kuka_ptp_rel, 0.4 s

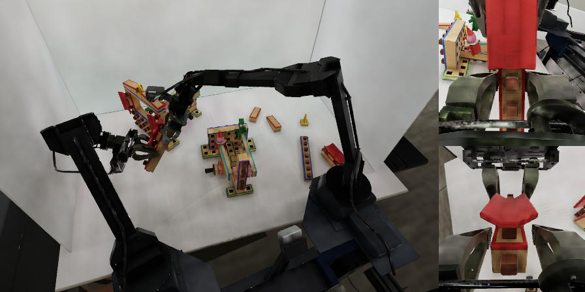R joints 39 27 -12 33 56 -41, 356 143 227, -4 56 -83, 90 -33 -27, 52. L joints 11 40 6 -54 103 -53, 354 185 180, -40 -88 -26, -90 33 28, 31. Camera -220 190 828, 60 -24 -76, -38 -92 -1

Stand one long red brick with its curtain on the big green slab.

R: PTP_REL {A1 0.00, A2 0.28, A3 -0.58, A4 -0.25, A5 0.70, A6 0.50}
R: GRIP(11.3)
L: GRIP(0.0)
